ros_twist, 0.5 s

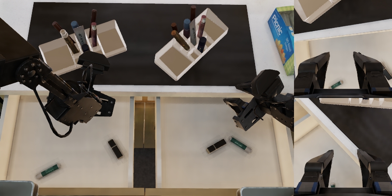R 329 -241 39, 57 48 -66, 73 -67 14, 45. L 305 160 40, 46 26 -85, -8 -94 -33, 44. Camera -13 -8 810, 39 -1 -92, 1 -100 2

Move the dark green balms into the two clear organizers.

right_twist: {linear: {x: -0.078, y: -0.039, z: -0.055}, angular: {x: -0.44, y: 0.31, z: 0.01}}
right_gripper: {position: 0.046}
left_twist: {linear: {x: -0.093, y: 0.048, z: -0.058}, angular: {x: 0.08, y: 0.61, z: -0.36}}
left_gripper: {position: 0.045}
